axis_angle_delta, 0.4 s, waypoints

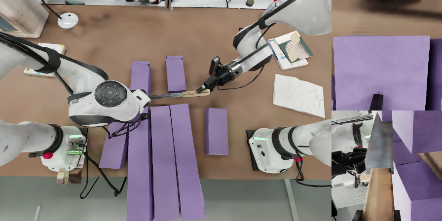R 237 -159 114, -53 83 -16, -2 -21 -98, 35. L 99 153 72, 3 1 -100, 8 -100 -1, 0. Camera -29 15 695, 28 -1 -96, 1 -100 1

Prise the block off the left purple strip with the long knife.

right position: 3.5 0.2 -1.3; rotation: 0.25 0.87 0.42 2.3; gripper: 0.0
left position: 0.0 0.1 -1.1; rotation: -0.26 0.94 0.23 2.6; gripper: 0.0
